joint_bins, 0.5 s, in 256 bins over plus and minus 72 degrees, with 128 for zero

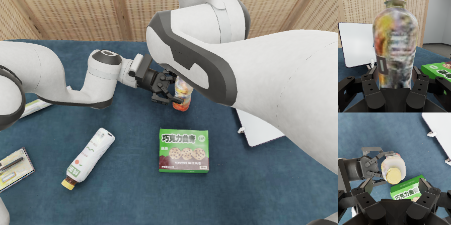R joints 12 11 9 -114 0 123 -2, 542 -34 243, -3 2 -100, -37 -93 -1, 81. L joints 29 61 -38 -100 -50 110 94, 545 -27 94, -26 -96 -10, -97 26 3, 58. Camera 147 -8 863, 38 3 -92, 8 -100 1

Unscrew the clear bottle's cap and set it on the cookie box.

128 129 128 126 128 131 128 244 128 128 128 128 128 128 128 55
